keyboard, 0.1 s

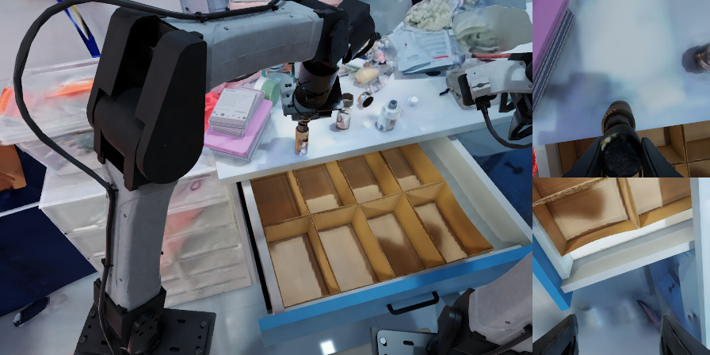R 366 377 376, 7 99 14, 6 -14 99, 51. L 56 449 481, -5 92 39, 100 1 10, 24. Camera 567, -4 80 59, 100 5 0

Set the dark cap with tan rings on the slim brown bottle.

R> x1 L> a1 f4 w1 x11
